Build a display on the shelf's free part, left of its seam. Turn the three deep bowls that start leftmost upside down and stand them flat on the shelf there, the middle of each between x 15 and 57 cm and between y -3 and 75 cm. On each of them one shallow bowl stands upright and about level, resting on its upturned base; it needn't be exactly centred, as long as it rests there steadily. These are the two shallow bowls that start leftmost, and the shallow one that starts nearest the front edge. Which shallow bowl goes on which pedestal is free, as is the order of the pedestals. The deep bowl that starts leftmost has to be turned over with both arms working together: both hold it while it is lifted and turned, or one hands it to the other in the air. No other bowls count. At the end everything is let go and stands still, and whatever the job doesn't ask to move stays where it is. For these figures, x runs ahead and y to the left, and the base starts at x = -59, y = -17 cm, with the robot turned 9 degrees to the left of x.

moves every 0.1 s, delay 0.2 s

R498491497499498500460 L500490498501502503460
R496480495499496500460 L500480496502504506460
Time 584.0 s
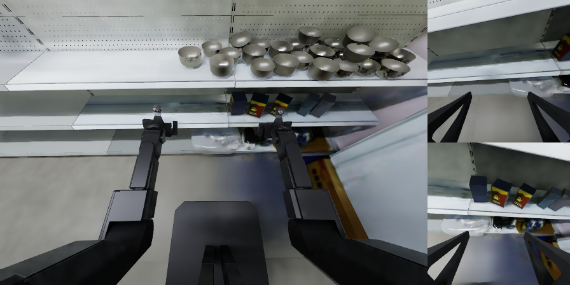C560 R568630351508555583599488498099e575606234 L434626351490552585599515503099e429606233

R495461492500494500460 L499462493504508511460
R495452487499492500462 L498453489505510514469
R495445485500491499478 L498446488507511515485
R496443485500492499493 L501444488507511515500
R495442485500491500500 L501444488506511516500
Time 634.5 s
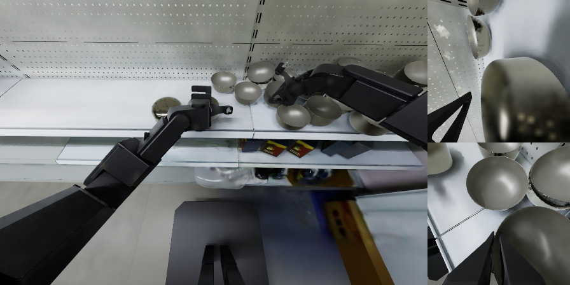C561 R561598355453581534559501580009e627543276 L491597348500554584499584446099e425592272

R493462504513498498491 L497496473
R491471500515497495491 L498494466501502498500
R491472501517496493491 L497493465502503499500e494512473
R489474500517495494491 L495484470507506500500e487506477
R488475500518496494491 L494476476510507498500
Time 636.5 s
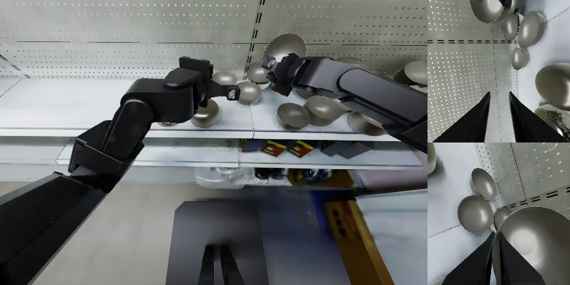C561 R550573358472551581534426558009e628544275 L497555338529526592493597475033e419582281

R461494495510495497491 L503462519504503499500
R456495493510495497491 L501466517504501499500
R459495494509496497491 L501478512502502499500
R455495494509495497491 L501483510
R468494495507497498491 L498486508
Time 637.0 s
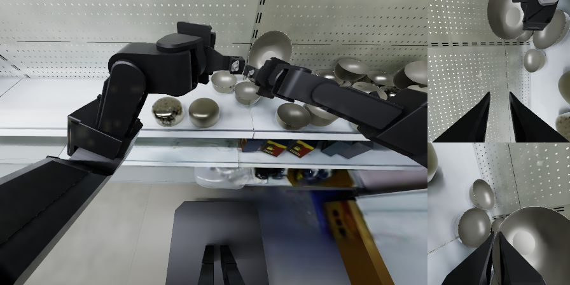C561 R538573358473540588526415547009e621549281 L500543344533521592493598480033e421575289

R469495495506497499491e480514511 L498490505
R469495498509498497491e477515512 L498496501
R459496497508497498491 L498497501
R470495499506498498491 L498496501
R476496502506499497491 L498496502
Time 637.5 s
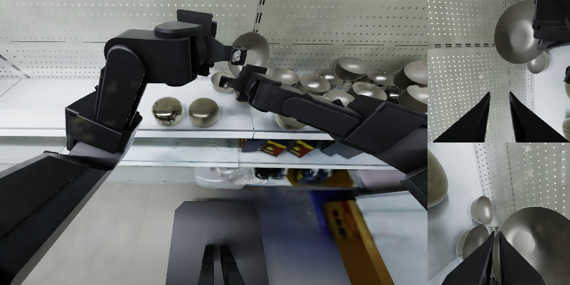C561 R521572356472530591518408535009e610556288 L500540346534521592493598480033e422572291

R480495505508500496491 L499497501
R473496503506499498491
R476495501506499498491
R484494503505500498491
R489495504504500499491
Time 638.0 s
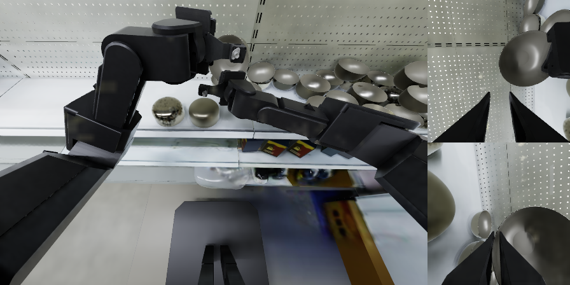C561 R507573355470522593512404527009e599560294 L500539346534521592493598480033e422572291

R491492505505500499491
R492493504504500499491
R492493504503500499491
R492492504503500500491
R492491504504500499491
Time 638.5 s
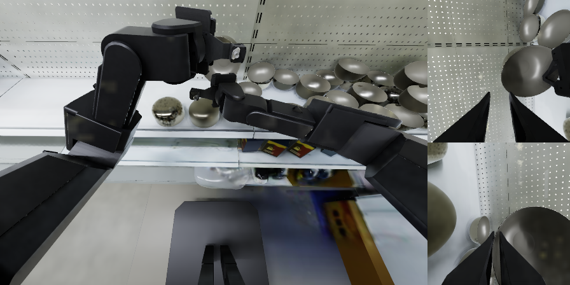C561 R501574355470519594509403522009e593562296 L500539346535521592493598480033e422572291

R493491504504500499491
R496491504503500500491
R499490505e498500501
R500490505
R501491505
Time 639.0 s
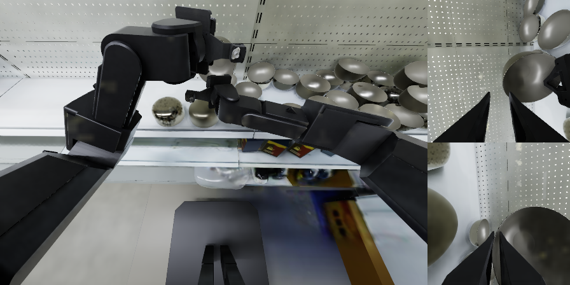C561 R498574355470517594507402520009e591562297 L500539346535521592493598480033e422572291

R501492504
R501492504
R501493504
R500495502
R500497501
